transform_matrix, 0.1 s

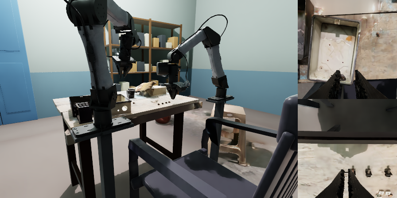R 142 -96 39, 0 -3 -100, 0 100 -3, 8. L 203 215 185, 36 -1 -93, -6 -100 -1, 22. Camera -519 575 245, 78 -58 -23, -59 -81 0
right matrix: -1.000 -0.001 0.002 0.142 -0.001 0.999 -0.032 -0.096 -0.002 -0.032 -0.999 0.039; gripper: 0.008
left matrix: 0.930 -0.060 0.362 0.203 -0.061 -0.998 -0.010 0.215 0.362 -0.013 -0.932 0.185; gripper: 0.022

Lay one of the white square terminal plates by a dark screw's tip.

right matrix: -1.000 -0.026 0.014 0.140 -0.026 1.000 -0.002 -0.087 -0.014 -0.003 -1.000 0.045; gripper: 0.000
left matrix: 0.930 -0.060 0.363 0.203 -0.061 -0.998 -0.010 0.215 0.363 -0.013 -0.932 0.185; gripper: 0.021
